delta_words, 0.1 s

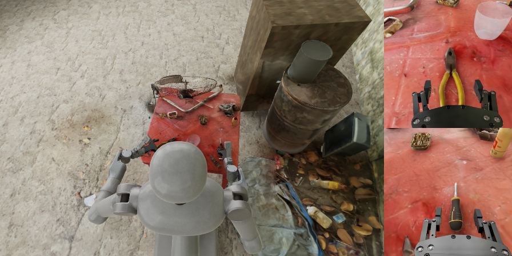R 214 1266 557, -6 50 86, 100 0 7, 51. L -235 1271 590, 73 42 53, 59 0 -81, 69. Camera 1324, 0 87 50, 100 0 0

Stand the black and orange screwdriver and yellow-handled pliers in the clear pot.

R left 1 down 7 tipaway 0 close 1 L right 1 down 7 away 1
